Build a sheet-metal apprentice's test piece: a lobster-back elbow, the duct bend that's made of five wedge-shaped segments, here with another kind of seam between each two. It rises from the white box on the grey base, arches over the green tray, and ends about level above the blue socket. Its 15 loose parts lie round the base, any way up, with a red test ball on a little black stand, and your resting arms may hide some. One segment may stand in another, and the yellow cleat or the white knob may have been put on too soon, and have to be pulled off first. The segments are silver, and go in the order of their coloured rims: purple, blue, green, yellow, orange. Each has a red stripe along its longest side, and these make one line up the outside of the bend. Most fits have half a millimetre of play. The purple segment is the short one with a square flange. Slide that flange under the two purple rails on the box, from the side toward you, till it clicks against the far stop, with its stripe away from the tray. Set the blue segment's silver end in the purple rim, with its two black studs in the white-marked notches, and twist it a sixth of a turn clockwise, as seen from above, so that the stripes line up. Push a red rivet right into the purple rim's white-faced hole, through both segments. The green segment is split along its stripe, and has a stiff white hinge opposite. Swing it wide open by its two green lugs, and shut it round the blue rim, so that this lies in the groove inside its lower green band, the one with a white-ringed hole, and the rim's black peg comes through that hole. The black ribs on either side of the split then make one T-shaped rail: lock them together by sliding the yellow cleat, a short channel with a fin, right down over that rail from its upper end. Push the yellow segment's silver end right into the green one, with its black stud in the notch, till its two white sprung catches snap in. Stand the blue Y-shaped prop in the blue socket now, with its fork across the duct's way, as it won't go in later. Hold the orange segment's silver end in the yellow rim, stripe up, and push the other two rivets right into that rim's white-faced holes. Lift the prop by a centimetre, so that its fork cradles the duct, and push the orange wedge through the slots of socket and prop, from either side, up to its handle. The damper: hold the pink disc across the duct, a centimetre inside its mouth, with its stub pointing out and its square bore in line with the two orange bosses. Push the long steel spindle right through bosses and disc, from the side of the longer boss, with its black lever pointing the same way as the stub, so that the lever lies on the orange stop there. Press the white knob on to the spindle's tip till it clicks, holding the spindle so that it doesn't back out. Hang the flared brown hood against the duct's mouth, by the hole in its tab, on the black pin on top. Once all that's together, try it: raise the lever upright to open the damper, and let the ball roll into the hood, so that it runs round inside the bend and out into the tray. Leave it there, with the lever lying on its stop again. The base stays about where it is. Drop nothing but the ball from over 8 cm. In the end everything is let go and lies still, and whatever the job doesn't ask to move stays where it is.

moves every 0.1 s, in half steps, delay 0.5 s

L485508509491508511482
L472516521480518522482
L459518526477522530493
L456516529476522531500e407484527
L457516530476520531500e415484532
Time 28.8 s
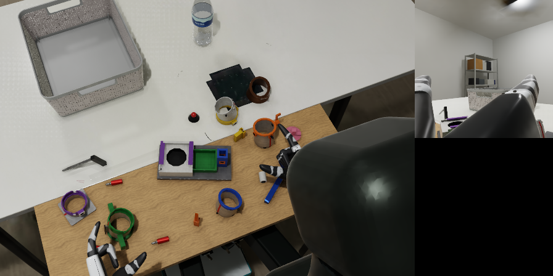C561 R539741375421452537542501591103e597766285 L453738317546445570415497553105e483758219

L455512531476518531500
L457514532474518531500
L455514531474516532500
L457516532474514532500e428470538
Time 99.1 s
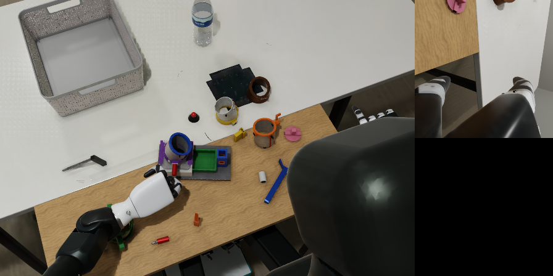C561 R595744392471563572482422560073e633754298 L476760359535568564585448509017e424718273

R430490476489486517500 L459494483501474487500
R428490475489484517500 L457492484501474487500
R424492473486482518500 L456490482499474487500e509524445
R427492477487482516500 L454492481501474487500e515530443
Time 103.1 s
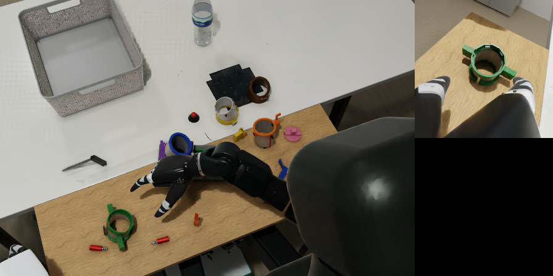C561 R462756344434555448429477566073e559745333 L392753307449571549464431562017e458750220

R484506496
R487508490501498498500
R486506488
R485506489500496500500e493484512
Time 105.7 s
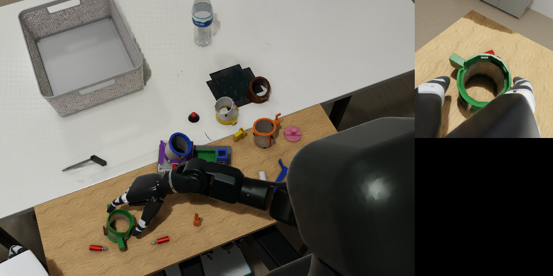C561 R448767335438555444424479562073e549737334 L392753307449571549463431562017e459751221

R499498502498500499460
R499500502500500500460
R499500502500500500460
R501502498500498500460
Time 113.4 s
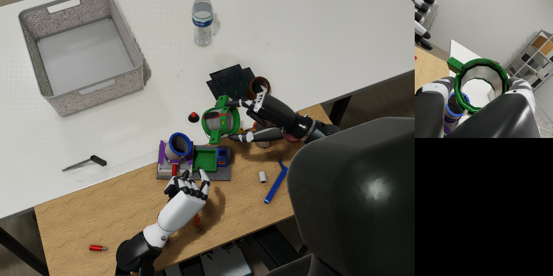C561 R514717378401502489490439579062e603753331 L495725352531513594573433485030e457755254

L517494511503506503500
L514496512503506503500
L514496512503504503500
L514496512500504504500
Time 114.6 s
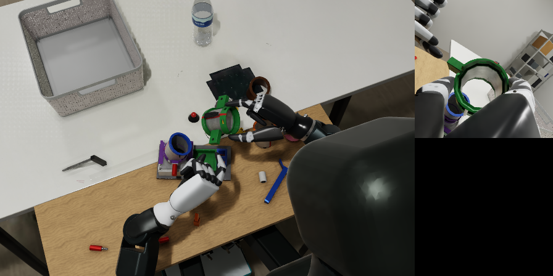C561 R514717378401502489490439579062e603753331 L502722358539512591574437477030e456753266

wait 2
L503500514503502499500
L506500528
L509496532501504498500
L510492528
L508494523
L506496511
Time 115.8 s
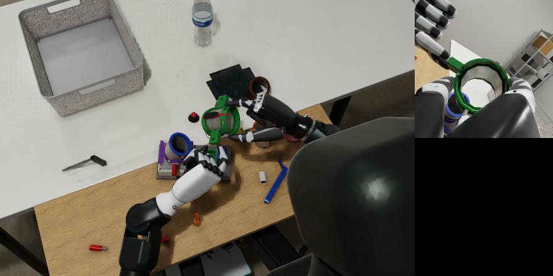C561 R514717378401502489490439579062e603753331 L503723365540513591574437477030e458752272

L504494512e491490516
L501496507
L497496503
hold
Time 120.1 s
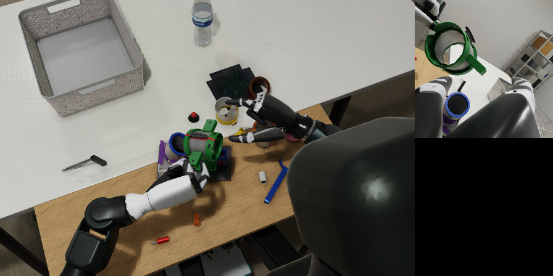C561 R514716378401501489490439579070e603753331 L495720353545533583588467466023e430729269

R517496496 L498498504
R515496495 L496496505
R515496495 L499496502
R513494495
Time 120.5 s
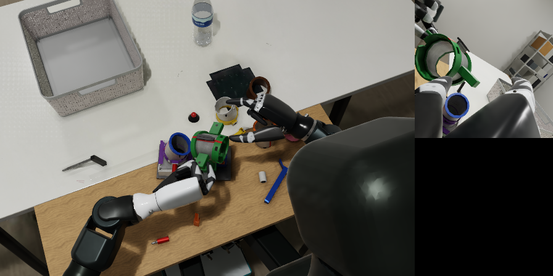C561 R515715378401501489491439579070e603753331 L498721354546533583588467464023e430729271

R512496496
R508498497
R503502499
hold
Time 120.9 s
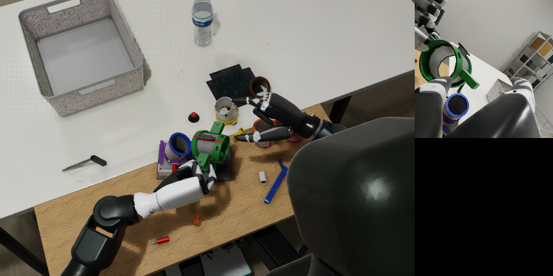C561 R518713377401500489491439579070e606753331 L498721354546533583588468464023e430728271

hold
hold
R505500493512498496460
R509498489523498492460 L500502500497498501490
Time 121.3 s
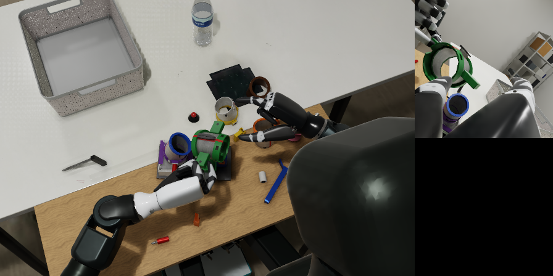C561 R519712377401501489491439579070e607752331 L498721354546532583588468464023e430728271

R506500492533498488471
R499504491538496487494
R492506493538496485500
R492502494538498487500
R492500494538496487500
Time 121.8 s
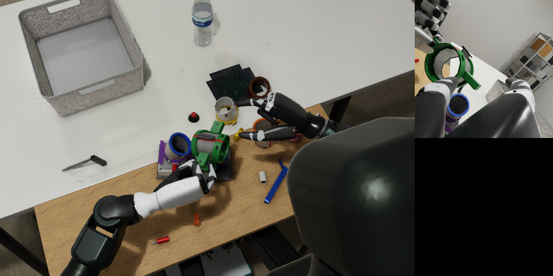C561 R520712376401502489490436576045e608752331 L498721354545533583588468465023e429728271

R492500494538496487500e528468531
R492500494538496487500e534462533
R495502496541496484500 Le493490501
R495500496540496486500 Le493490501
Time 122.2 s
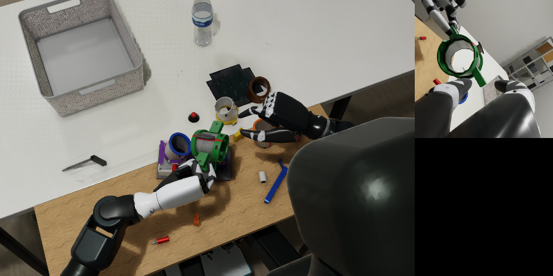C561 R520714374402515489482421559027e611750333 L498721354545533583588468465023e429728271

R492500493538496487500e526460532
R491500490538496487500e529454534
R496500494540496486500
R493496501530498491500
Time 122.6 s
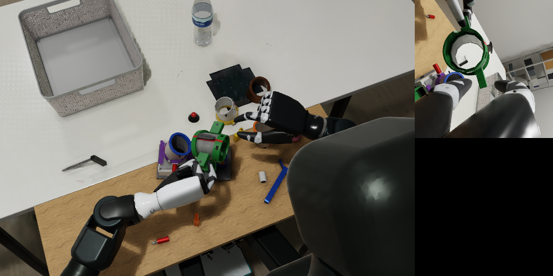C561 R518716373404527493472410534027e616745338 L498721354545534583588467466023e429728271

R487500499516496493500e509468525
R484502498510496496500e510464528
R488500508512500496500
R487498510514500497500
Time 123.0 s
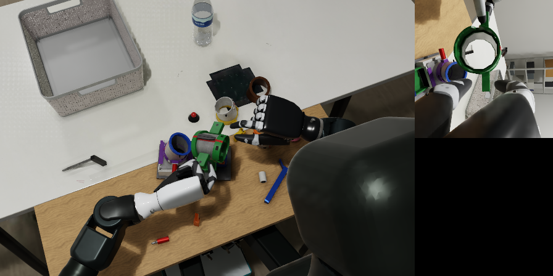C561 R516717371407536498464408514027e619740342 L498722354545534583588468465023e429727271

R487500505510498497500e504470521
R491500501e508472518
R500494504
R501492507
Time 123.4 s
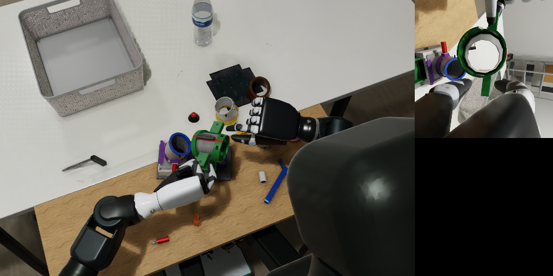C561 R514718371408540500460408503027e620735346 L498721354545534583588468465023e429727271

R499496502
hold
hold
hold
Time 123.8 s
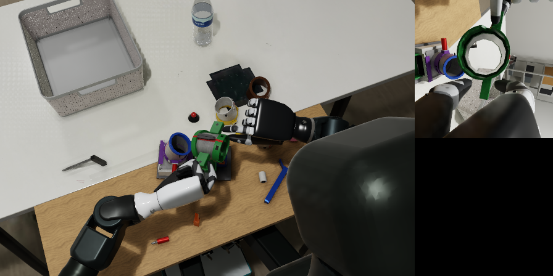C561 R512719371409541501459409498027e621731349 L498721354545534583588468465023e428727271

hold
hold
hold
R491504505
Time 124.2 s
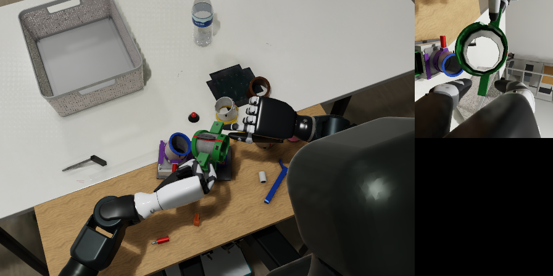C561 R512718371409541502459409497027e621731349 L498721354545534583588468465023e428727271

R485508511499502502500
R480508511
R484506502e498480514
R487504501e503474519
R491502507
R492498514500502500500
R488504508
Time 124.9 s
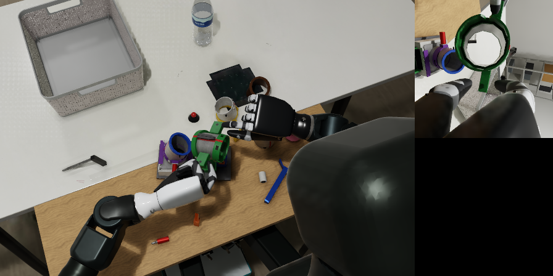C561 R512719373409541503459409498026e620730350 L498721354545534583588468465023e428727271

R487504505
R491502501e498488510
R494498498e501488507
hold
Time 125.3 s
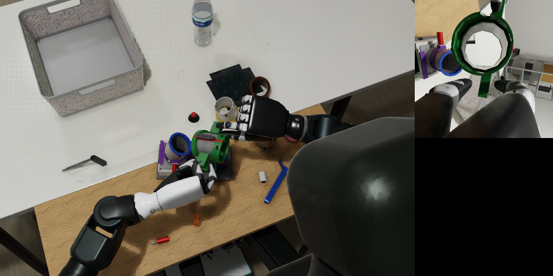C561 R509720375409540503459409498026e619728352 L498721354545534583588468465023e428727271

R502494501
R500498500
hold
R500498500499500502476
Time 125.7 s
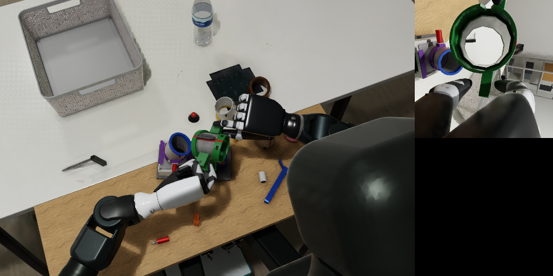C561 R507721375409540503459409499026e618727353 L498721354545534583588468465023e428727271

R500498500499500502476
R501500498499500502494
R500500500499500502494
R500498500500500500494
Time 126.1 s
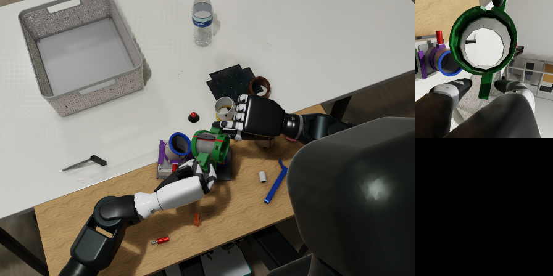C561 R507721375409541503459409499026e618727353 L498721354545534583588468465023e428727271

hold
hold
hold
hold
R505504504490508504494 L501502498505498498490
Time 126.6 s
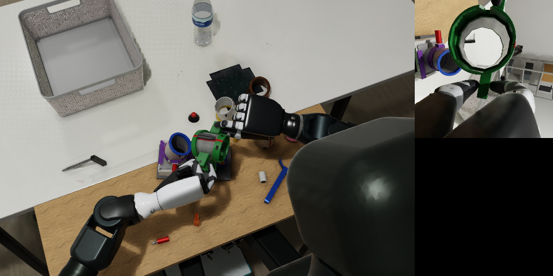C561 R507721375408540503460408498011e618727353 L498721354545533583588468465023e429727271

R508510506477516510494 L502504496508496497490
R512518507471520512494 L500506494508494497490
R513522505469520511494 L500512494508492497490
R513522505470520509494 L502510494509494495490
R512522503470520509494 L503512493509494495490
R513522501471520512494 L503510493508494497490
R511522500471520512494 L501512492508492497490
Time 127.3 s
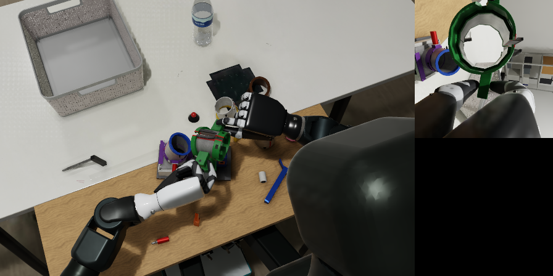C561 R508721376407535506465407512011e618730350 L498720354543529585588468466023e429728270

R511522500472518510494 L503510493506494496490
R509520499475516509494e475558444 L502510494506494496490
R507514499480514507494e469556444 L502508496505496498490
R506516496478514511494 L502508496505496498490
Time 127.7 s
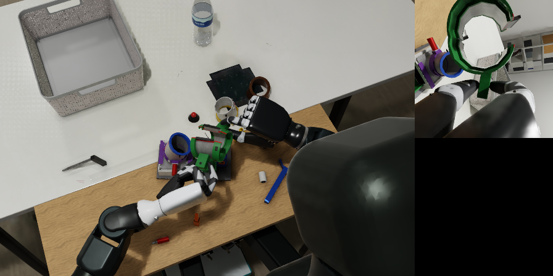C561 R510724377405530512475409534011e618738344 L498721353540521589589468467023e431732267

R504518495476516512494 L502508494505496498490e526530485
R505514498480514507494e466544447 L502508494505496498490e528532484
R503510497490508504494e472532463 L499504497
R499504497496504505494 L501504498
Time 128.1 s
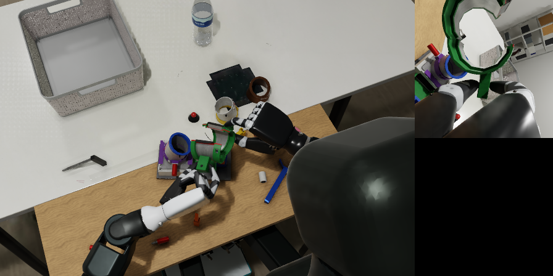C561 R512726377405527517485415551011e615746336 L498722353537516591589467469023e434736265

R499504497
hold
hold
hold
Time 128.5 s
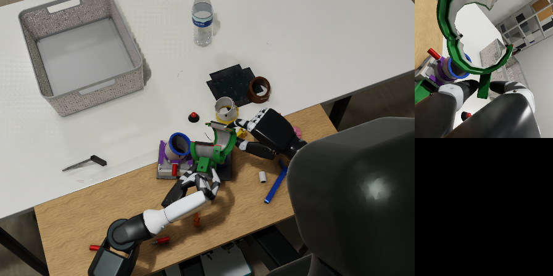C561 R513728377406525521492421560011e611752330 L499723352535513593590467470023e437739263

hold
R500500500501500498521
R500502500501500498521
R500500500500500500515
R498500499500498500505
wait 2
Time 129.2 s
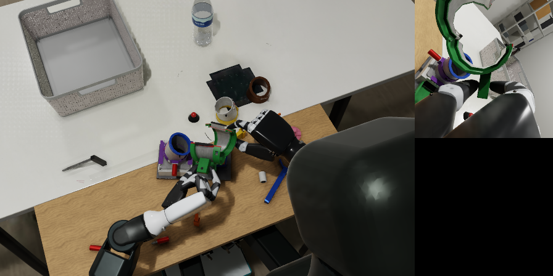C561 R513729377405525521493421561011e610754327 L499723352535513593590467471023e437740263

hold
hold
hold
hold
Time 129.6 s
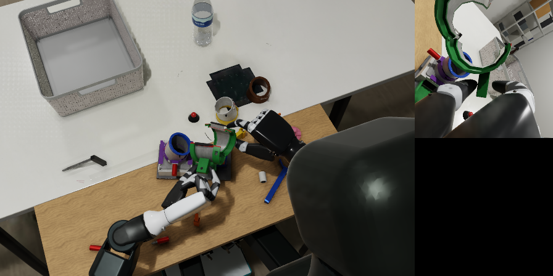C561 R513729377406525522494421561018e610754327 L499724352535513593590467471023e438740263

hold
R516490493
R531480489
R544478492e515510474 L489516515493494486490
R550486499e512514466 L479534530484490472490
R557502504498510499500 L473546539480486466490e554546494
R560518505497514497500 L476546538480486466490e558548496
R572524514495518496500 L480540533481488466490
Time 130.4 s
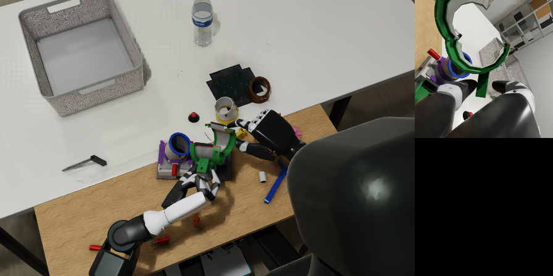C561 R515727376405524521493421561018e611754326 L499724352535513593590467471023e439741263

R578530521495520496500e522516442 L484536528483490473490
R578530521496518494500e514518441 L486532524486490477490
R571532516495518496500 L480534522489492480490
R567532515495516496500 L476540521491492481490
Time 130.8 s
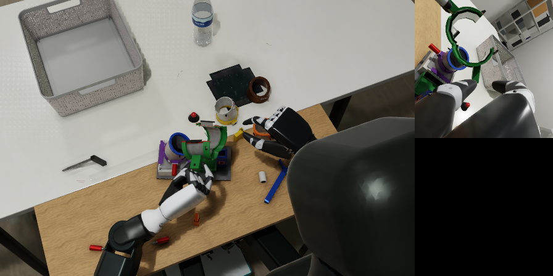C561 R524725377406524524495421561018e615755322 L494730357531517594585451481023e443745262

R573530517497516497500 L475542520490492483490e538522503
R549520512499512497500e511504468 L486526514494496489490e533518503
R549522512497512497500e507506466 L496510505499498493490
R557522513497514497500
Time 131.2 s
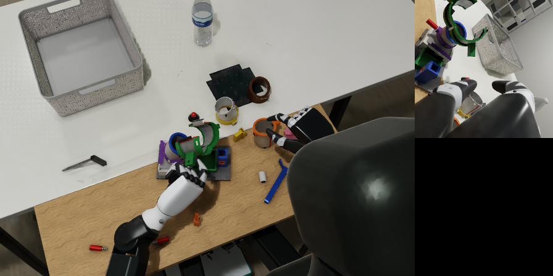C561 R540730382411528536501422563018e620757313 L490737363528522593575434493023e451751262

R570528518497516497500
R547524511497510497500
R551522512497512497500
R559520515497514497500
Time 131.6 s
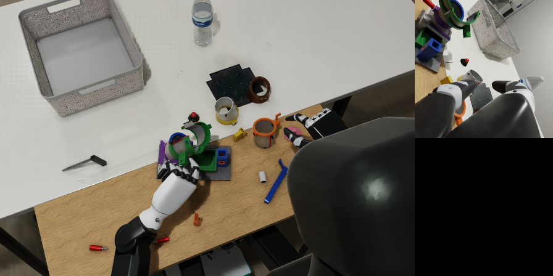C561 R550732384415528544506422562018e624757307 L487743365527524593569428499023e455753263

R574526520497518497500e516496472
R547520511497510497500e508500480
R547522511497510497500
R557522515497514497500 Le511506500
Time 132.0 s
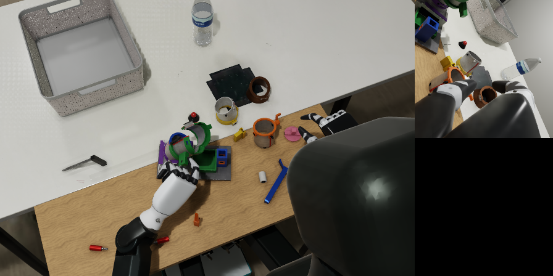C561 R560736387419530551510423562018e627757301 L487743365527524593569427499023e456753263

R573526521497518497500 Le511506500
R549518512497512497500
R547518511497510497500
R559520515499514497500
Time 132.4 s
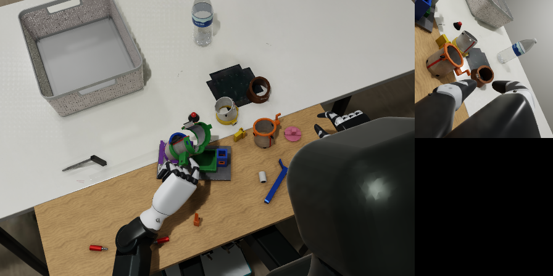C561 R570739390425532557514423562018e629756298 L487743365527524593569427499023e456754263

R570522520499516497500
R547520511497510497500
R539514510497508497500
R537510511499508497500
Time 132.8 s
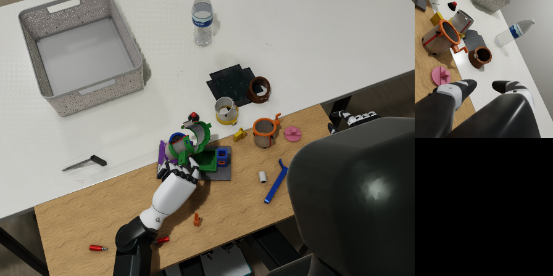C561 R580743393430534563518423562018e632755295 L487743366526523594569427498023e457754263

R537510511501508498500
R529510508498506499500
R524510505498506499500
R520506504
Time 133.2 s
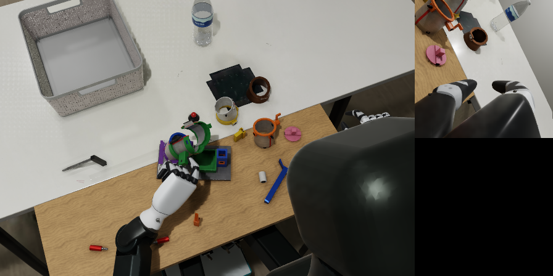C561 R590746396436536568522424561018e634754294 L487743365527523593569427499023e457754263

R518506503501504498500
R518506503499504497500
R518504503499504497500
R519504506501506498500
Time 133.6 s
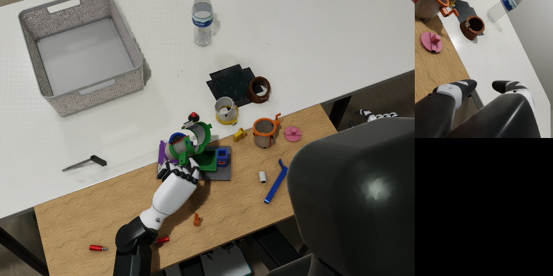C561 R597748398440537571524424560018e635754293 L487743366527524593569427499023e457754263

R514504503
R506504500
R504502500
R504500500
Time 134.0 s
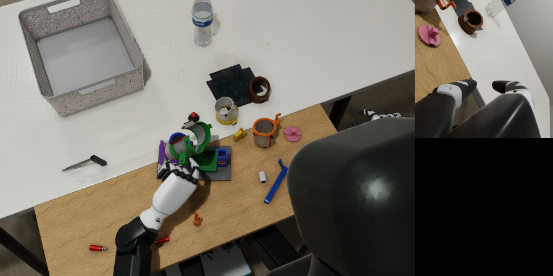C561 R599749399441537572525424560018e635753293 L487743365527524593569427499023e457754263

R504500500
hold
L497502501
L495504502
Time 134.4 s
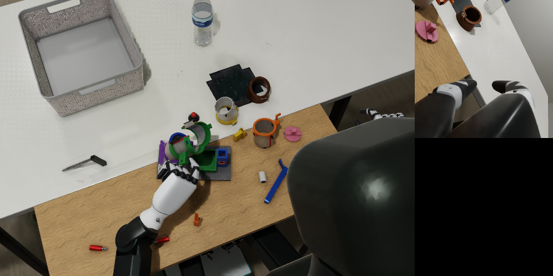C561 R601749399443537573526423559018e636753293 L487743365527524593569427499023e457754263

L495508502
L493510501
L493510501498500499490
L493510501
L495506502
L497502501
L497500501
